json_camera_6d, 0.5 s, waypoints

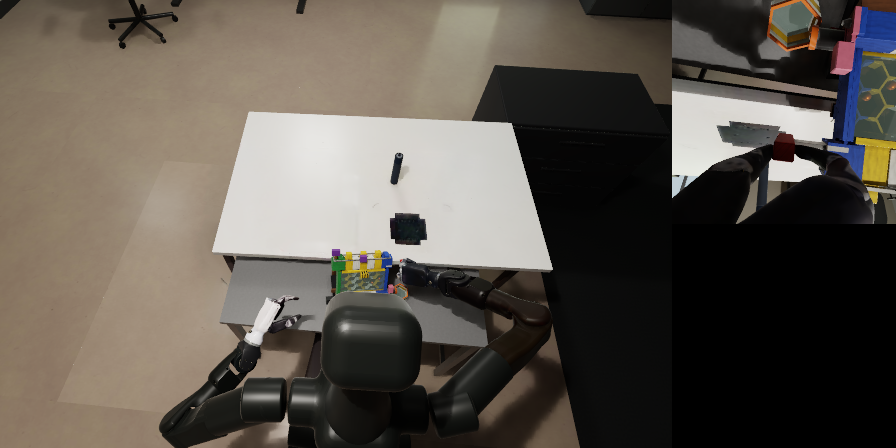R 249 161 1293, -8 -15 99, -99 13 -6, 17, tips -10 89 172, -11 128 185, -17 88 124, -37 96 123, -56 103 119. L -121 259 1136, 93 -15 35, -11 -99 -12, 46, tips -11 88 166, -12 156 169, 6 108 114, 22 106 114, 43 109 112. Camera 1281, 1 -53 -85
{"right": {"position": [0.249, 0.161, 1.293], "rotation": [0.119, 0.981, 0.153, -0.990, 0.129, -0.057], "gripper": 0.017, "thumb": [-0.010, 0.089, 0.172], "index": [-0.011, 0.128, 0.185], "middle": [-0.017, 0.088, 0.124], "ring": [-0.037, 0.096, 0.123], "little": [-0.056, 0.103, 0.119]}, "left": {"position": [-0.121, 0.259, 1.136], "rotation": [-0.361, -0.072, 0.930, -0.113, -0.986, -0.120], "gripper": 0.046, "thumb": [-0.011, 0.088, 0.166], "index": [-0.012, 0.156, 0.169], "middle": [0.006, 0.108, 0.114], "ring": [0.022, 0.106, 0.114], "little": [0.043, 0.109, 0.112]}}

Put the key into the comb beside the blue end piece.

{"right": {"position": [0.235, 0.161, 1.290], "rotation": [0.126, 0.981, 0.149, -0.989, 0.136, -0.060], "gripper": 0.000, "thumb": [-0.010, 0.089, 0.172], "index": [-0.011, 0.128, 0.185], "middle": [-0.017, 0.088, 0.124], "ring": [-0.037, 0.096, 0.123], "little": [-0.056, 0.103, 0.119]}, "left": {"position": [-0.120, 0.260, 1.136], "rotation": [-0.360, -0.071, 0.930, -0.114, -0.986, -0.120], "gripper": 0.050, "thumb": [-0.010, 0.089, 0.166], "index": [-0.012, 0.155, 0.169], "middle": [0.006, 0.108, 0.114], "ring": [0.022, 0.106, 0.114], "little": [0.043, 0.109, 0.112]}}
